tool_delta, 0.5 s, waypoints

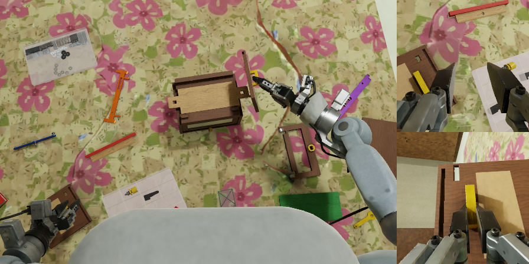R 162 975 410, -79 17 59, 24 97 4, 10. L -350 1049 75, 18 79 59, 96 -28 8, 34. Camera 1200, 0 97 26, 100 0 0

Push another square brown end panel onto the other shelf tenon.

R500500500500500500490 L438432542559494465499
